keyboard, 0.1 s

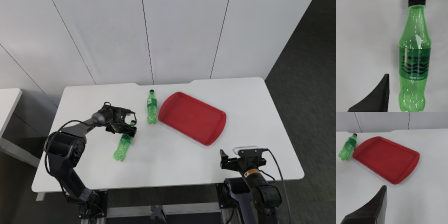R 254 717 275, -10 55 83, 99 4 9, 99. L -250 881 444, 1 100 6, 97 1 -25, 99. Camera 987, -2 84 55, 100 2 0

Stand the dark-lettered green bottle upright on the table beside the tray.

L> f2
